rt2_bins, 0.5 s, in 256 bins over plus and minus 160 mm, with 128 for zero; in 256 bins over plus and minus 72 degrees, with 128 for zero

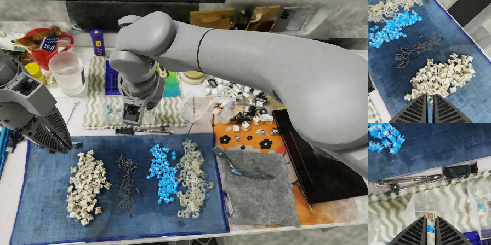R 635 -3 57, 28 -8 -96, 26 97 0, 11. L 493 183 121, -25 -35 -90, -82 58 0, 7. Camera 179 27 764, 48 -16 -86, -12 -99 12

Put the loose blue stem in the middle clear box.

0 129 128 128 128 128 128 238 128 128 128 128 128 128 240
